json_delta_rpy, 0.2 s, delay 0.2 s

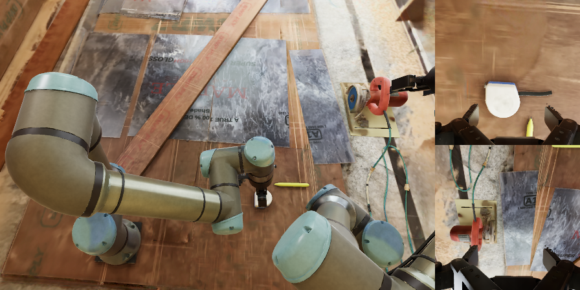R 372 -457 408, 45 2 -89, -1 100 2, 88. L 185 -94 87, 1 -15 -99, 100 4 1, 88. Camera -120 36 992, 46 3 -88, 4 -100 -1

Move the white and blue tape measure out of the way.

{"left": {"position": {"x": 1.2, "y": -0.7, "z": -2.3}}}
